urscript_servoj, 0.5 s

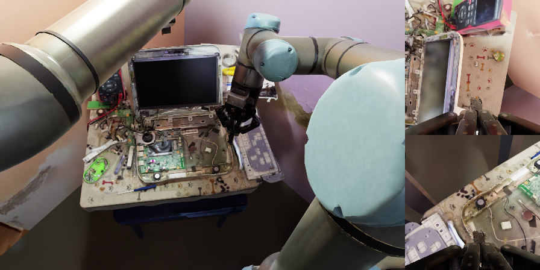R joints 85 -73 111 -99 -83 28, 398 -176 64, -48 18 -86, 54 84 -12, 0. L joints 53 -56 62 -96 -91 47, 661 -21 218, -1 0 -100, 99 12 -1, 0. Camera 71 6 767, 44 -13 -89, -14 -99 8
servoj([1.4836, -1.2691, 1.9426, -1.7286, -1.4410, 0.4915]) # right
rq_move(254) # right
servoj([0.9276, -0.9710, 1.0813, -1.6833, -1.5820, 0.8187]) # left
rq_move(254) # left

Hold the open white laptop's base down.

servoj([1.4037, -1.1899, 1.9005, -1.5864, -1.3691, 0.6210]) # right
rq_move(255) # right
